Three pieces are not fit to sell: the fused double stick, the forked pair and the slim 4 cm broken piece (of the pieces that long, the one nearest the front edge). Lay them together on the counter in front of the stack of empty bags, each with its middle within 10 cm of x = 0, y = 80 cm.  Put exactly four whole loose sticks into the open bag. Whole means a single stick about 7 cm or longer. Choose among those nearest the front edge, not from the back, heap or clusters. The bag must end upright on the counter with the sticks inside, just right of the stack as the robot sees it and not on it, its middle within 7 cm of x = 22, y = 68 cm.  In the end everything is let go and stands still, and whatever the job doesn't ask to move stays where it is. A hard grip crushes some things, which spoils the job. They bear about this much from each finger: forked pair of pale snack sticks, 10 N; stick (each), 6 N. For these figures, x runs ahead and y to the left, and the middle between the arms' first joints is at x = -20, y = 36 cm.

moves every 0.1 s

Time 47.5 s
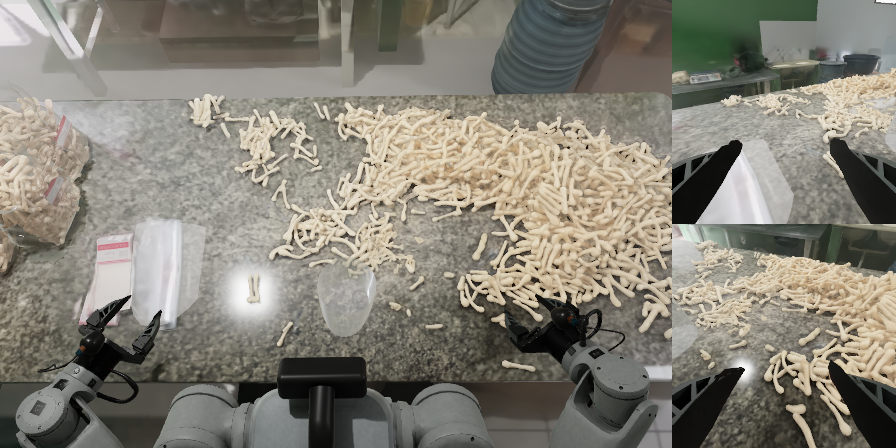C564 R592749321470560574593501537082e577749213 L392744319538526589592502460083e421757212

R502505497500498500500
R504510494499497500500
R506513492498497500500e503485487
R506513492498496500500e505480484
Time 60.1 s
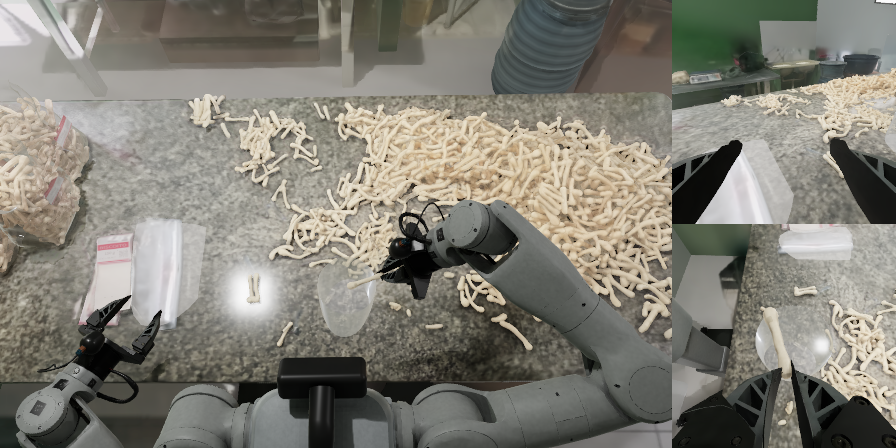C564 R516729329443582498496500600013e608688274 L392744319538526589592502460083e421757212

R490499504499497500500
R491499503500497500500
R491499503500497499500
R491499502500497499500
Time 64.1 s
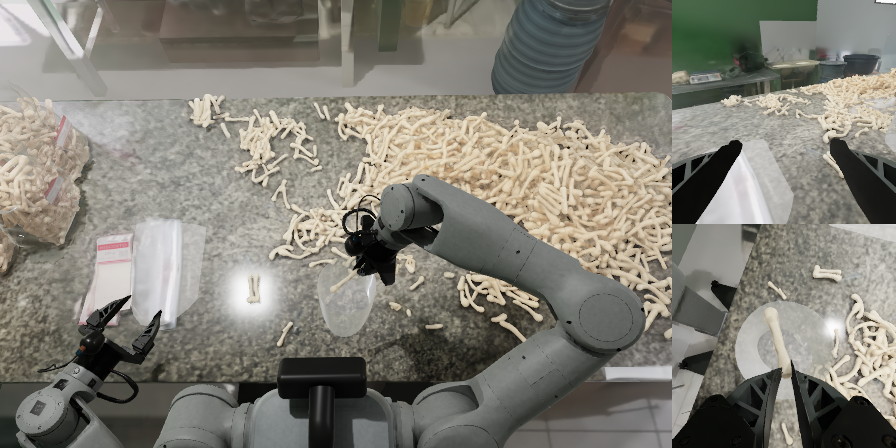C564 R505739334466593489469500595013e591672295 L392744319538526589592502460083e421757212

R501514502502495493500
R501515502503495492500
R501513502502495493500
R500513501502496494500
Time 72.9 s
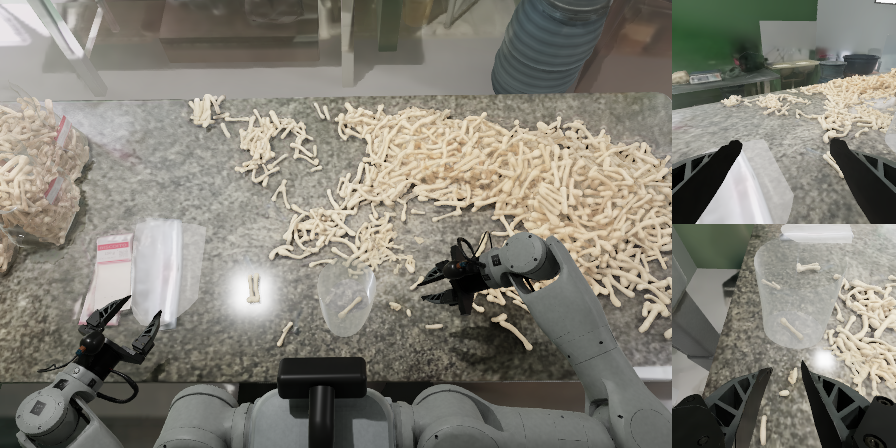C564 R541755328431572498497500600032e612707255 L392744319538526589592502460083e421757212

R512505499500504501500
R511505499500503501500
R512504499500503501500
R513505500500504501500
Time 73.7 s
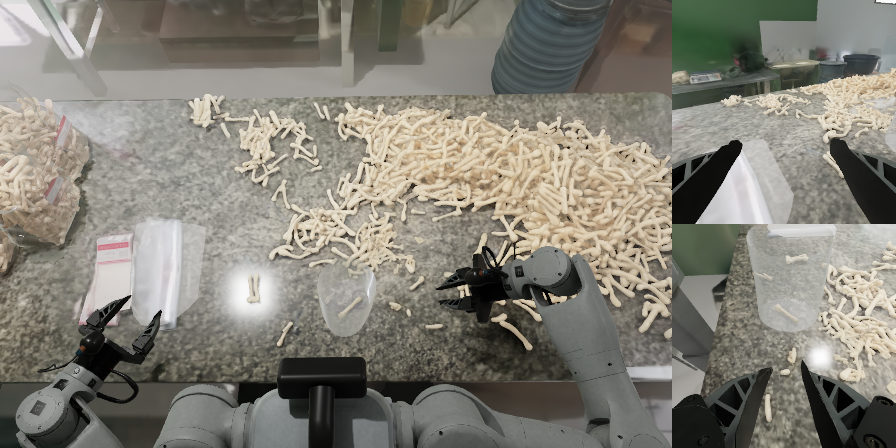C564 R551760327429570504507500600032e611713246 L392744319538526589592502460083e421757212

R512505500500503500500
R512504499500503500500e499498493
R513504499501503501500e499497491
R514506499500504501500
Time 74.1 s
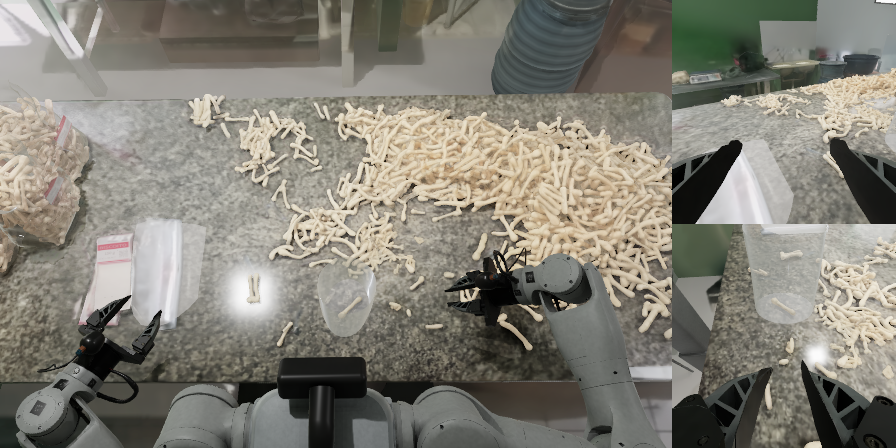C564 R557762327428569508511500599032e610714243 L392744319538526589592502460083e421757212

R513506500500504501500
R513506500500504501500
R514506499500504501500
R514506499500503500500
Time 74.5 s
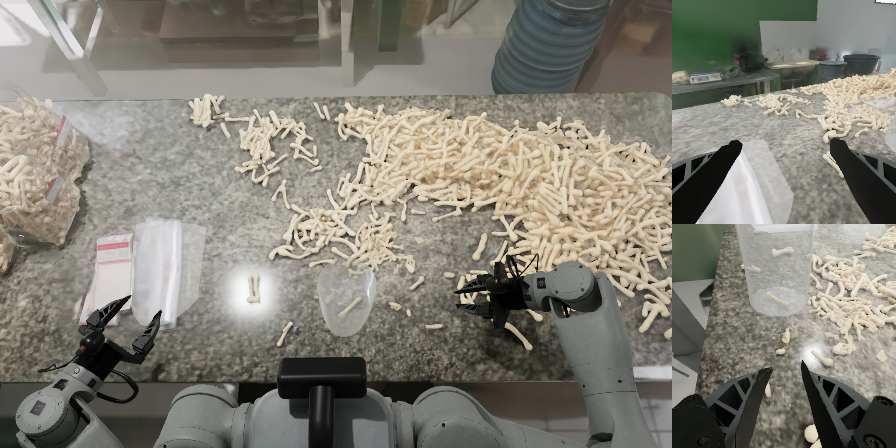C564 R562764327428568512516500599032e610715240 L392744319538526589592502460083e421757212

R512505499500503500500e500495495
R512505499500503501500e500494495
R513506499500504501500
R514505499500504501500
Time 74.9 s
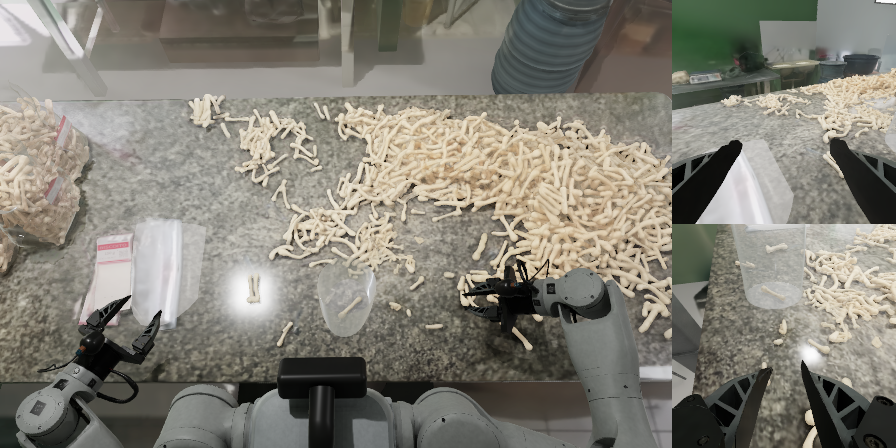C564 R567766326428567515521500598032e609715238 L392744319538526589592502460083e421757212

R514505499500503501500
R513506499500503500500
R513506499500504501500
R513506499500504501500e500495496
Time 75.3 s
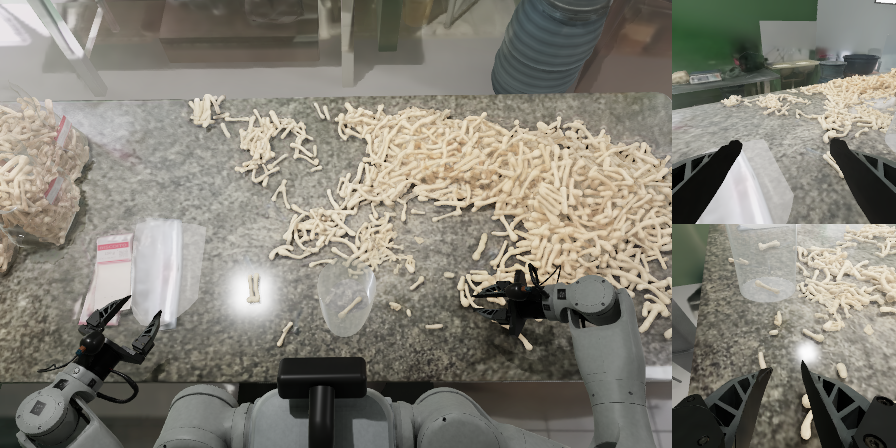C564 R573768326428566519525500597032e609715236 L392744319538526589592502460083e421757212

R512505499500503501500e500494497
R512505499500503500500
R513505500500504500500
R514506499500504501500
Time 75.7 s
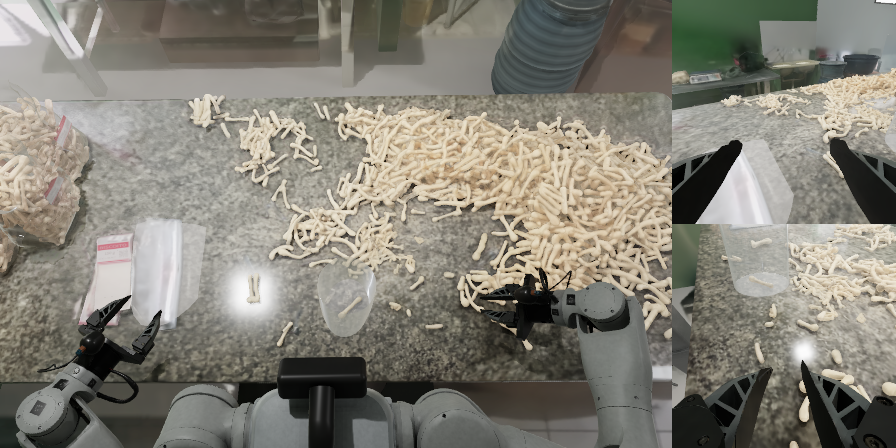C564 R578770326428566523530500595032e609714235 L392744319538526589592502460083e421757212

R514506499500503501500
R514506499500504501500
R513506499500504501500
R513506499500504501500
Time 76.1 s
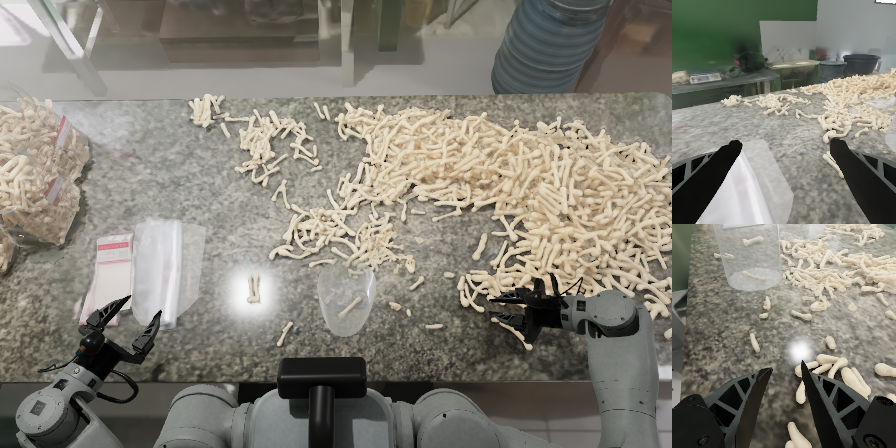C564 R583773325428564526534500594032e608715234 L392744319538526589592502460083e421757212

R512505499500503500500
R512505499501503500500
R513506499501503501500
R514506499500504501500
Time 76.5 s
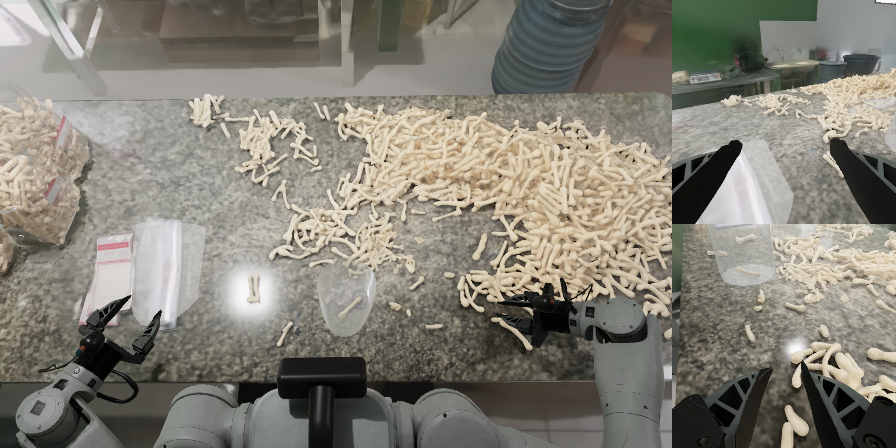C564 R589775325429564530538500592032e608715233 L392744319538526589592502460083e421757212

R514505500500504501500
R513505500501504501500
R514505500500504500500
R514505500500503501500
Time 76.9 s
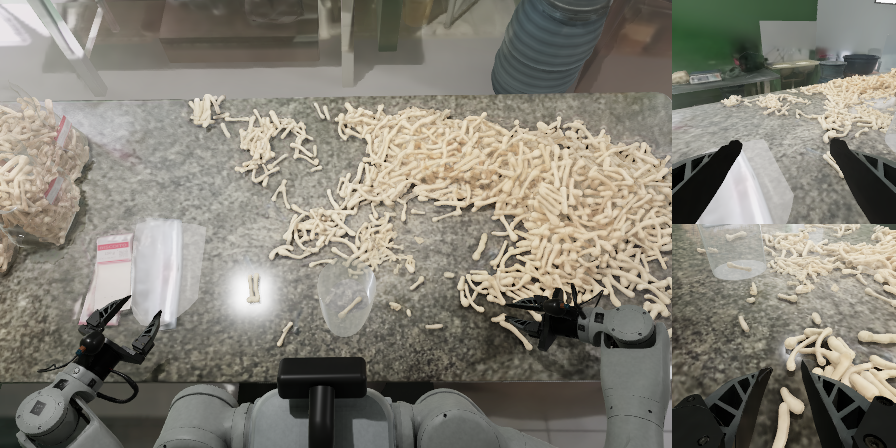C564 R594778324430563533543500590032e608715233 L392744319538526589592502460083e421757212

R512504501501503501500
R512505500501503500500
R512504501501503500500
R514505500500504501500
